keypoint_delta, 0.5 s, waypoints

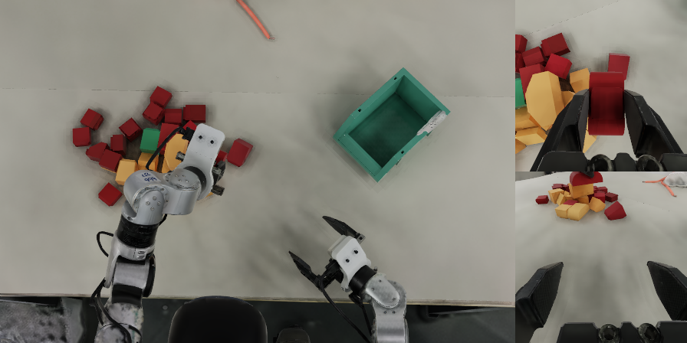R 93 1171 205, -69 30 66, 70 4 71, 82. L -78 1128 337, 25 80 54, 91 0 -41, 31. Camera 1227, 0 96 27, 100 0 0

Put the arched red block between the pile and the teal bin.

R500500500500500500500500500 L531537476490500498549499478
